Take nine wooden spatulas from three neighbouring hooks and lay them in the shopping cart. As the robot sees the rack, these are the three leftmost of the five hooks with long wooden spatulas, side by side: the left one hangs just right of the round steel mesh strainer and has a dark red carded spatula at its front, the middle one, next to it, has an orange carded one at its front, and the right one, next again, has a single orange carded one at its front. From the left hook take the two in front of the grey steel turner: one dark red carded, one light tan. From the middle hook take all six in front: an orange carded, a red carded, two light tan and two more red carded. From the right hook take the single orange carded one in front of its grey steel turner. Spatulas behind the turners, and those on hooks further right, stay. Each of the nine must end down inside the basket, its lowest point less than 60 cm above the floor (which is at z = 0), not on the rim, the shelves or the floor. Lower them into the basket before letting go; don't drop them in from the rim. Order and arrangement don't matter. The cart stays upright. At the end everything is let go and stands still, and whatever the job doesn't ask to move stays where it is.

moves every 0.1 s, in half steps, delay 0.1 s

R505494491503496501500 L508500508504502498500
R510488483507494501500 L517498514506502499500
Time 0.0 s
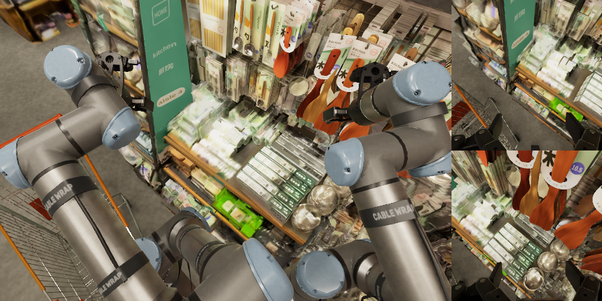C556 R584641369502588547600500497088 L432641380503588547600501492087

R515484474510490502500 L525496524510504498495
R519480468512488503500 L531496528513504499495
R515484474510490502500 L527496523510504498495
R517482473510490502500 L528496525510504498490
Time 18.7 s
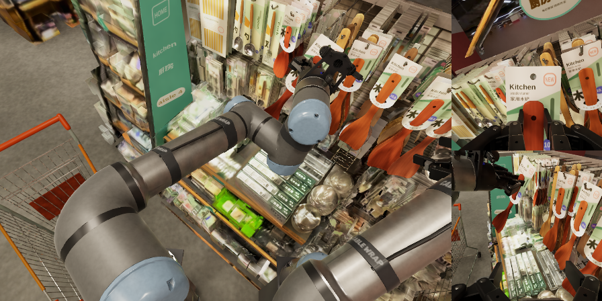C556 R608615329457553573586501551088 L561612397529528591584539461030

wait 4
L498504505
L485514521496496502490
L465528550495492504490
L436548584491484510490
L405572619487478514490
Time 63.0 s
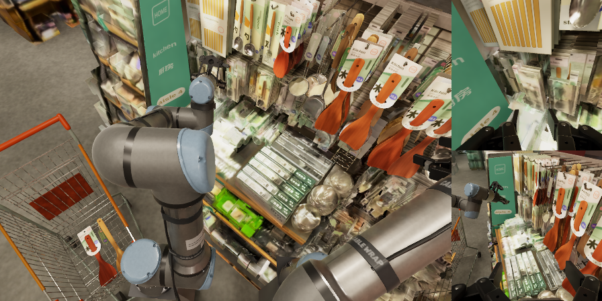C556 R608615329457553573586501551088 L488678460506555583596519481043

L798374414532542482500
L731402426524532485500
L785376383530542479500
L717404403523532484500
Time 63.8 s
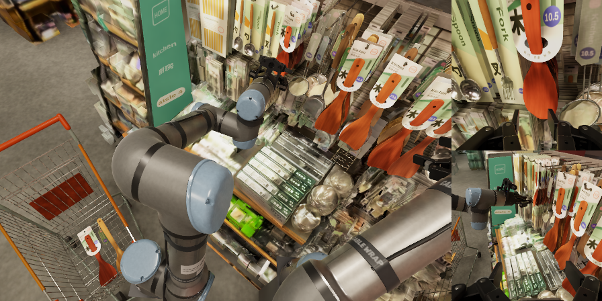C556 R608615329457553573586501551088 L548653439538533587589513456043

L705394333520538476500
L652418368516528482500
L675404330517534478500
L682394303517538473500
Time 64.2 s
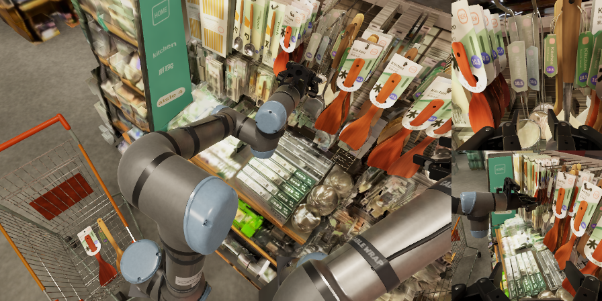C556 R608615329457553573586501551088 L571642422552522582583509445043

L645414336513530479500
L645408319514532477500
L630412321512532477500
L620416321510530478500
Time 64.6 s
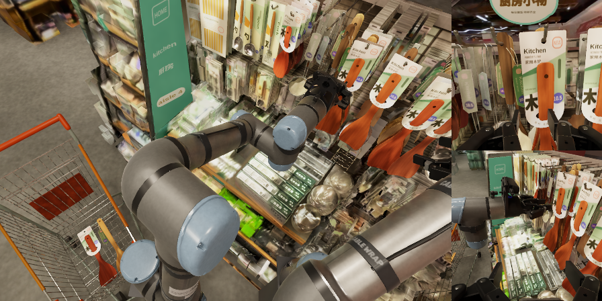C556 R608615329457553573586501551088 L590631401565512575575505434043

L601426340508528479500
L573442375506522484500
L547460417504514490500
L526474450504508494500
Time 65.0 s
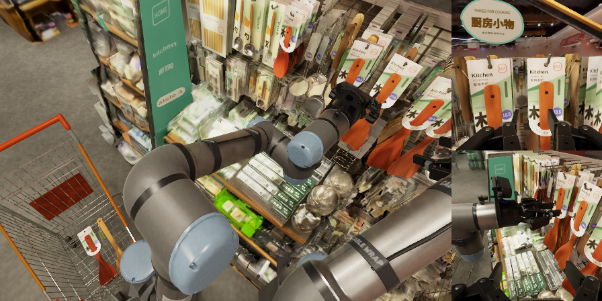C556 R608615329457553573586501551088 L602623382573504568568502426043

L514484472503504497500
L506490484
L503494492
L502496495
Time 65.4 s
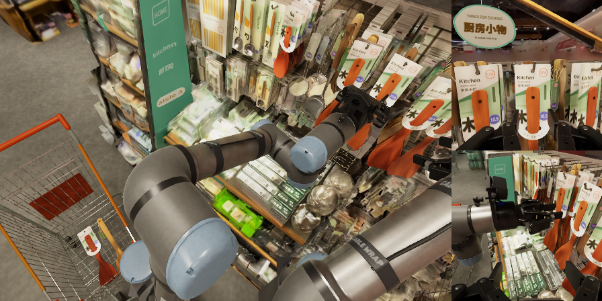C556 R608615329457553573586501551088 L605621378575502566566502425043

L503496497
hold
hold
hold
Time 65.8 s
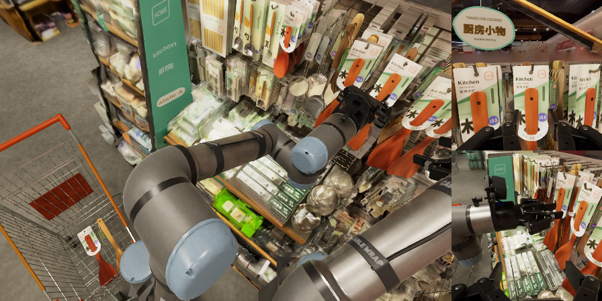C556 R608615329457553573586501551088 L605620377575501566566502425043

hold
hold
L498504501
hold
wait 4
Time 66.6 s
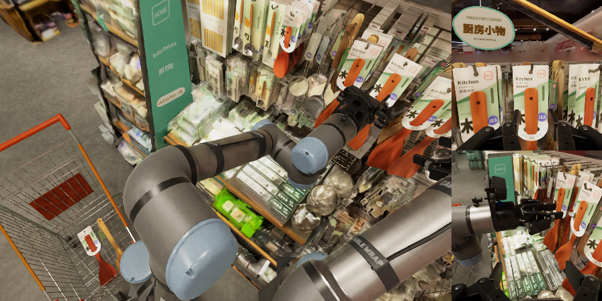C556 R608615329457553573586501551088 L605620377575501566566502425043

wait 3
L520496517
L562496554499500498500
L603498589500500496500
L613504598
